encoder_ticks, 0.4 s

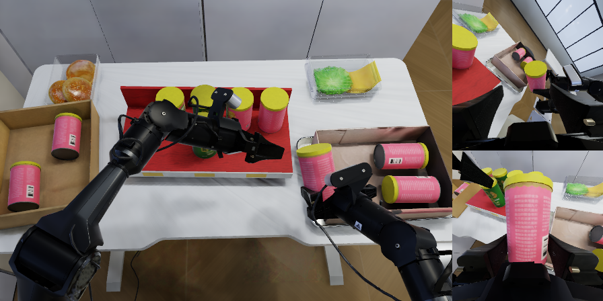R joints 5 55 -38 34 34 -36, 273 -191 186, 68 35 -65, 38 -92 -10, 68. L joints -26 102 -92 -64 61 32, 331 -69 254, 6 -88 -47, -63 -40 67, 90. Camera -7 1 846, 48 1 -88, 1 -100 0
2110,2674,1613,2438,2433,1642,68,1754,3210,998,1316,2746,2415,90

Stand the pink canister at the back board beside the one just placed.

2143,2671,1647,2523,2328,1474,62,1718,3231,978,1308,2745,2394,90
